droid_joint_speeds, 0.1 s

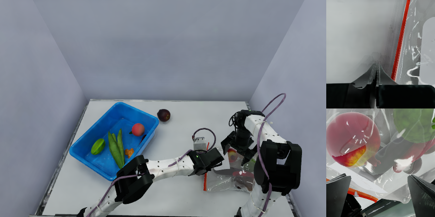R joints -6 107 83 -73 9 42, 288 -338 92, -14 -14 -98, -72 -66 20, 87. L joints -66 137 110 -34 -27 -62, 273 -185 28, 58 -21 -79, -3 -97 24, 3. Camera -81 -7 864, 66 2 -75, 2 -100 -1

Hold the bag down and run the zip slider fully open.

[0.00, 0.00, 0.00, 0.00, 0.00, 0.00, 0.04, -0.13, -0.17, -0.27, 0.05, -0.05, -0.14, 0.96]
